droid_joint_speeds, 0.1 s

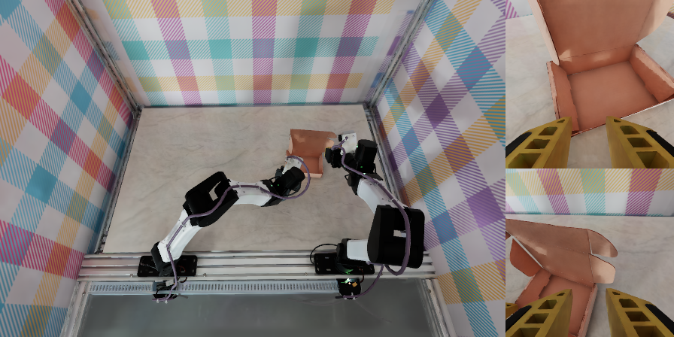R joints -8 76 36 10 -22 -6, 389 -301 151, 84 24 -48, 23 -97 -10, 30. L joints -61 130 82 12 -30 -21, 353 -157 50, 77 -36 -52, -42 -91 1, 32. Camera -162 0 963, 50 0 -86, -1 -100 -1

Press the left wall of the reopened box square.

[0.16, 0.04, 0.04, -0.09, 0.21, 0.09, 0.68, 0.05, 0.04, 0.07, -0.23, 0.00, -0.02, 0.65]
